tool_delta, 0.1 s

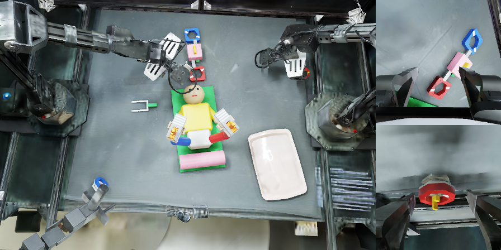R 410 877 454, 48 88 -4, 12 -2 99, 61. L -42 838 473, 33 87 36, 57 -49 66, 70. Camera 909, 1 96 28, 100 -1 0

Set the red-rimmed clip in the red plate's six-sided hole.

R497496506502497499501 L495480498508502486501
